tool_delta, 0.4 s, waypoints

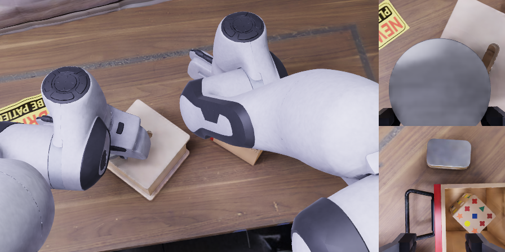R 87 890 424, 1 100 1, 82 0 -58, 49. L -174 859 300, 1 100 -1, 98 -1 -19, 75. Camera 1018, 0 93 38, 100 0 0

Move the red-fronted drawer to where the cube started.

R503499548500499497499 L500500500500500499498
